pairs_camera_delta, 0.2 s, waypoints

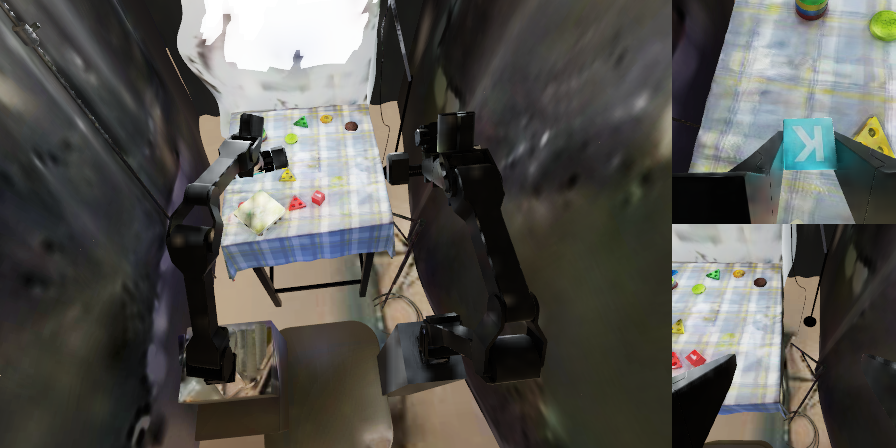R 190 -139 744, -7 -33 94, 99 -10 4, 86. L -235 -167 1002, -13 -5 99, 97 -23 12, 24. Camera 872, -1 -49 -87

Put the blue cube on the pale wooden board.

R: position x=+0 y=+0 z=+0 | L: position x=+5 y=+31 z=-24 rotation rx=-0.3 ry=+3.3 rz=+6.7 grip=-24
